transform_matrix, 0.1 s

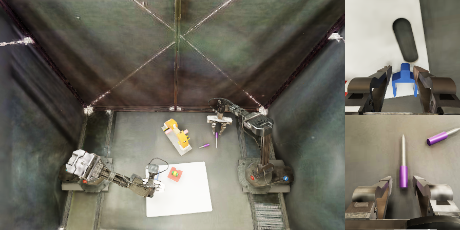R 263 -269 17, -61 5 -79, 10 100 -1, 33. L -50 126 25, 32 -7 -95, 18 98 -1, 35. Camera -210 14 1247, 44 1 -90, 1 -100 0
right matrix: -0.786 0.098 -0.610 0.263 0.086 0.995 0.049 -0.269 0.612 -0.014 -0.791 0.017; gripper: 0.033
left matrix: -0.931 0.179 0.318 -0.050 0.165 0.984 -0.069 0.126 -0.325 -0.012 -0.946 0.025; gripper: 0.035

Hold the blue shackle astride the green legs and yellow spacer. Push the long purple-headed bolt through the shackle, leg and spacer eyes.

right matrix: -0.789 0.081 -0.609 0.257 0.069 0.997 0.044 -0.266 0.611 -0.007 -0.792 0.012
left matrix: -0.931 0.162 0.326 -0.046 0.153 0.987 -0.052 0.127 -0.330 0.001 -0.944 0.021; gripper: 0.036
